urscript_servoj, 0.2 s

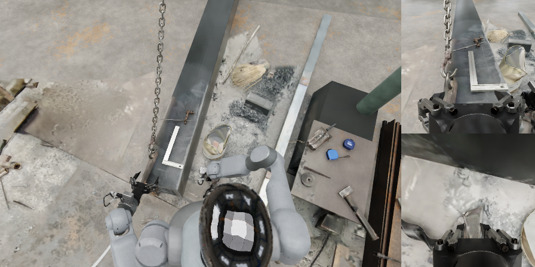R joints 8 87 -107 69 72 -31 4, 391 41 35, 15 16 -98, 99 -5 14, 31. L joints 109 -80 -76 -136 -13 35 46, 303 337 404, 79 -21 -58, -27 -96 -1, 97. Camera 19 57 1546, 41 2 -91, 1 -100 -2
servoj([0.1445, 1.5247, -1.8696, 1.2065, 1.2554, -0.5394, 0.0715]) # right
rq_move(172) # right
servoj([1.9060, -1.3981, -1.3213, -2.3775, -0.2335, 0.6095, 0.7998]) # left
rq_move(0) # left

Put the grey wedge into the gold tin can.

servoj([0.2734, 1.4956, -1.8680, 1.3629, 1.2338, -0.5835, 0.0673]) # right
rq_move(255) # right
